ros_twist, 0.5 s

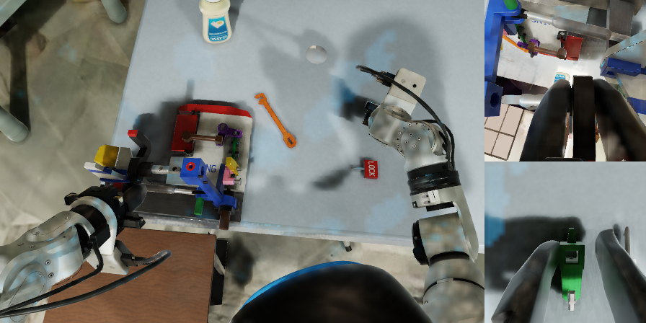R 343 -332 13, 43 -43 -79, -71 -70 0, 35. L 309 131 139, 53 -44 -73, 41 88 -22, 12. Camera 111 33 661, 33 -11 -94, -32 -95 0

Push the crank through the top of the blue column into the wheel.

right_twist: {linear: {x: -0.001, y: 0.000, z: 0.001}, angular: {x: 0.00, y: -0.01, z: 0.00}}
right_gripper: {position: 0.000}
left_twist: {linear: {x: 0.000, y: 0.000, z: 0.000}, angular: {x: 0.00, y: 0.00, z: 0.00}}
left_gripper: {position: 0.000}
